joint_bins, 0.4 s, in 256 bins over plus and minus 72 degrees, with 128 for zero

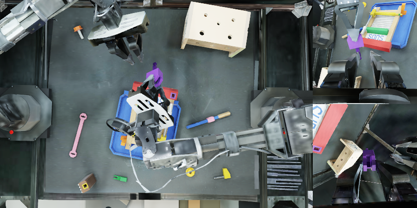R joints 11 24 -21 -53 98 -23, 88 -7 260, 81 -1 -58, 49 54 68, 25. L joints 38 12 -13 -41 88 -51, 142 42 283, -49 -44 -75, -10 88 -46, 19. Camera -4 -1 859, 5 -2 -100, 1 -100 2

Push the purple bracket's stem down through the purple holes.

128 119 137 142 122 108 0 123 116 137 139 132 150 78
